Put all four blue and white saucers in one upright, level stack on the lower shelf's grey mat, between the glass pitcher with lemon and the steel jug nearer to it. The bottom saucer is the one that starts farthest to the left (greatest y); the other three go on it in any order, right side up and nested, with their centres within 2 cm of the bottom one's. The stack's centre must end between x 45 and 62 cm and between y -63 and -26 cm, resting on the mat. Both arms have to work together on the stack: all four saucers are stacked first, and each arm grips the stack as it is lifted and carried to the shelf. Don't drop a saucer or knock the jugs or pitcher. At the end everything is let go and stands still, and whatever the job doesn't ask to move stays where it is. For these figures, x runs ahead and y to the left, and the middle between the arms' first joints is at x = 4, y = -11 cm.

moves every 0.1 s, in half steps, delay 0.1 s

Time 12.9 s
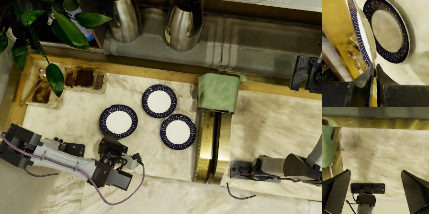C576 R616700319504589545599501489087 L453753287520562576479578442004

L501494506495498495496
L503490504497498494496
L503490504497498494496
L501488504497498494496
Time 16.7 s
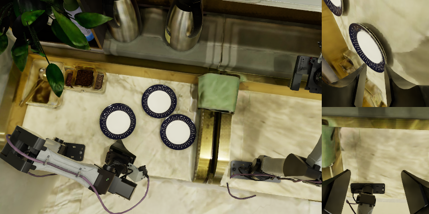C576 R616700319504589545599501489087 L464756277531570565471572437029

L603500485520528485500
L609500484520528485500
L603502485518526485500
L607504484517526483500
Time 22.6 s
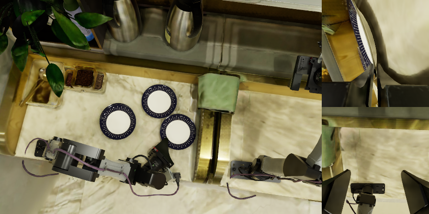C576 R616700319504589545599501489087 L508769282565541564469591474006

L507508495494502503495
L507508495494502503495
L507498495
L507488495
L503454495496500499495
L497422494495500497495
L469394497491490497495
L445372501487478496495
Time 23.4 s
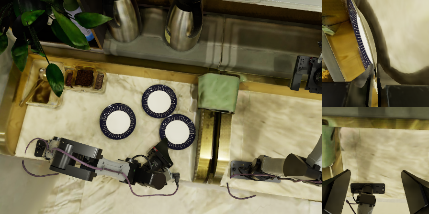C576 R616700319504589545599501489087 L507768282564543563465590474006

L426376504487470494495
L416394510487466496495
L414414508492466499495
L407428512494466501495
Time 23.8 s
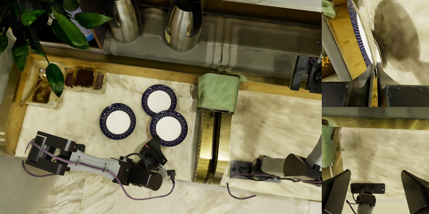C576 R616700319504589545599501489087 L497756283556550566466586463006

L403428514496464499495
L405424514495466497495
L403426516497466494495
L401430517497466494495
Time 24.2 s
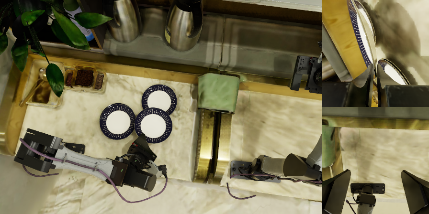C576 R616700319504589545599501489087 L484753284543558569467582453006

L401436517497468494495
L399448517498468498495
L401458517498470498495
L405468514498474500495
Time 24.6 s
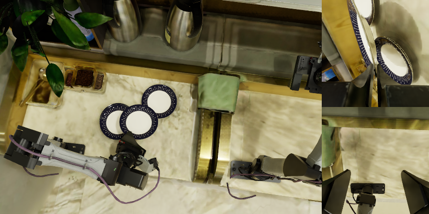C576 R616700319504589545599501489087 L472749286532561572475579445006

L417474512500478502495
L427482512503484504495
L441488510502490502495
L449490511504494501495
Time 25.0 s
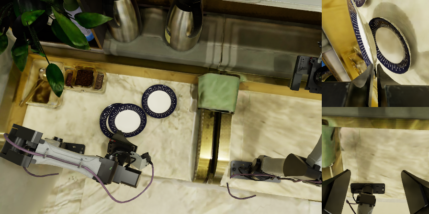C576 R616700319504589545599501489087 L462750287524564573480577439006

L457486509504496499495
L467482508506496499495
L471482507506496499495
L473482507506498497495
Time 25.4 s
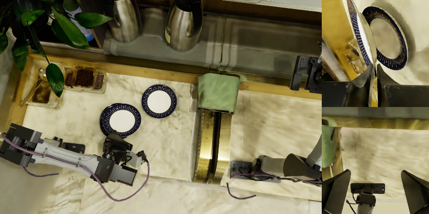C576 R616700319504589545599501489087 L458753288521565573481576438006

L471484507506498499495
L473482507506498497495
L483476505505498495495
L487474504507500495495
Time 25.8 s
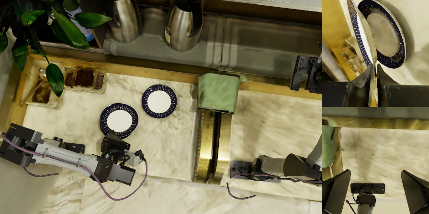C576 R616700319504589545599501489087 L455755288519566573480575437006

L488472504507500495495
L490470504507500495495
L491470506507500495495
L491470506508500497495
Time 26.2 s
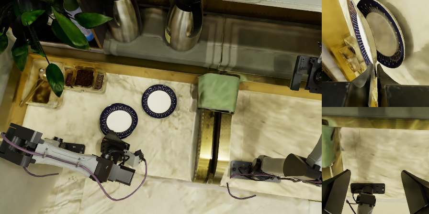C576 R616700319504589545599501489087 L455755288519566573481575437006

L491470506508502497495
L491470506508502497495
L491470506508502497495
L491470506508502497495
L491470506508502497495
L489472508508500499495
L489478510508500501495
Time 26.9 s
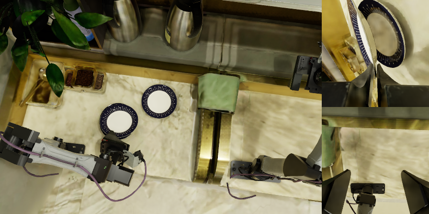C576 R616700319504589545599501489087 L455754287521566573482575437006

L491486510509500503495
L493488507506500501495
L495488507506500501495
L495488507506500501495
L495490507506500501495
L495490507507500503495
L495490507507500503495
L495490507506500501495
L495490507506500501495
L495490507506500501495
L495490507506500501495
L495490507506500501495
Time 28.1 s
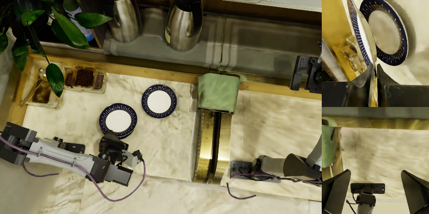C576 R616700319504589545599501489087 L454753288521565573482576437006

L495490507506500501495
L497494505
L496496503
hold
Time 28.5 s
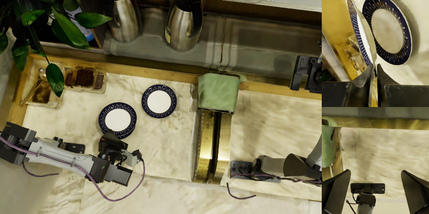C576 R616700319504589545599501489087 L454752289521563574482577439006

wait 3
L498508498
L497518494
L499526494
L503532495
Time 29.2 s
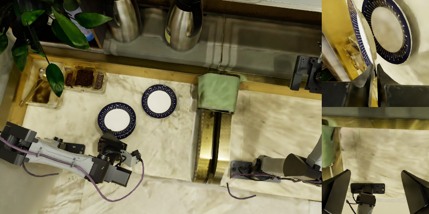C576 R616700319504589545599501489087 L453752288521563575482578440006

L507538495488498502514
L511546492476498504511
L512550490465498508519
L510556488457500511509
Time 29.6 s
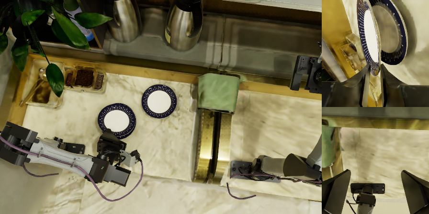C576 R616700319504589545599501489087 L452755289520565574481576438018

L511556484453502512510
L513552480451504510505
L513538469460506505500
L511526460470506501500
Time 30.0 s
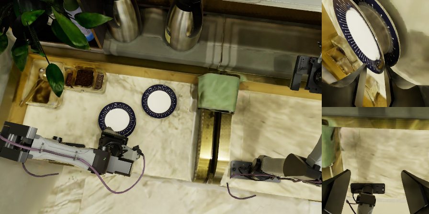C576 R616700319504589545599501489087 L451760289513576563478565427029

L509514446477506498500
L504506439481504497500
L497490432489500496500
L494478428497496494500
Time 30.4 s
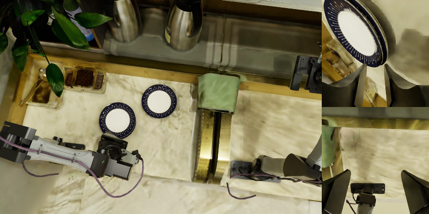C576 R616700319504589545599501489087 L450760284515579560475561425029

L527470453505494491500
L553470487511490492500
L550486506512488498500
L558496519514490500500
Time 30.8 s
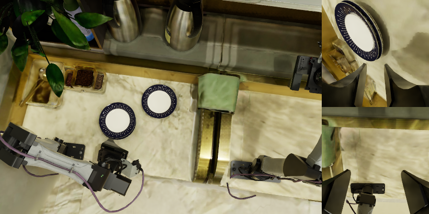C576 R616700319504589545599501489087 L454755278520575563478566428029

L565502528516494499500
L583502535518494497500
L593504537518498497500
L604508537519500493500
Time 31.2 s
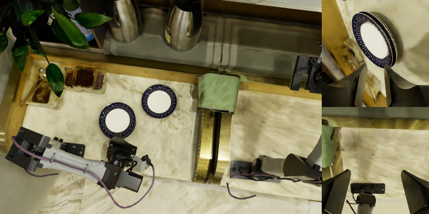C576 R616700319504589545599501489087 L462753283517567572481574435029

L610512536519502491500
L610518538519502491500
L608522541519502491500
L602524540516502489500
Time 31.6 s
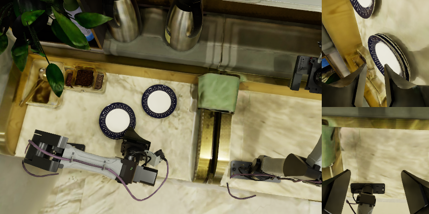C576 R616700319504589545599501489087 L474752290518557580483582445029

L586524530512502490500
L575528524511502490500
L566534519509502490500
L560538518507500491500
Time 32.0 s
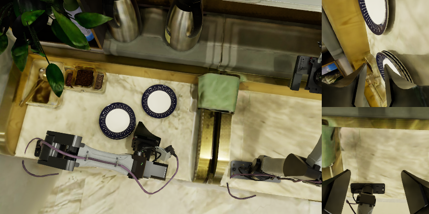C576 R616700319504589545599501489087 L483754295519549585485587453029

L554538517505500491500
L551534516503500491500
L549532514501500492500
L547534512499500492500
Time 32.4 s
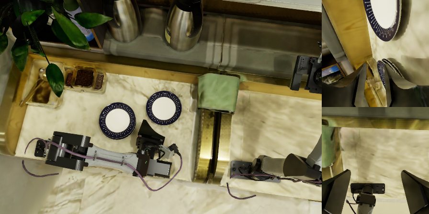C576 R616700319504589545599501489087 L487756297520544588485590458029

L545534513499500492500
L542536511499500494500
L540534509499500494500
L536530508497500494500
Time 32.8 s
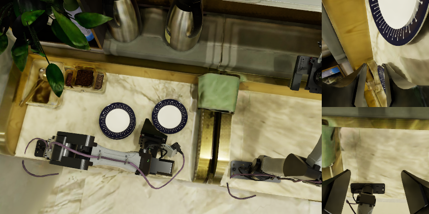C576 R616700319504589545599501489087 L489758299520541589486591461029

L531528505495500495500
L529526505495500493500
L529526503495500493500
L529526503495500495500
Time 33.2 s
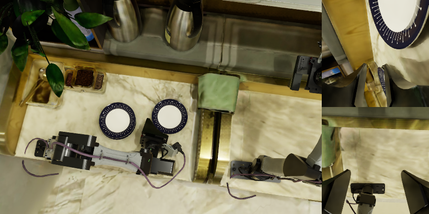C576 R616700319504589545599501489087 L490758299521541589487591461029

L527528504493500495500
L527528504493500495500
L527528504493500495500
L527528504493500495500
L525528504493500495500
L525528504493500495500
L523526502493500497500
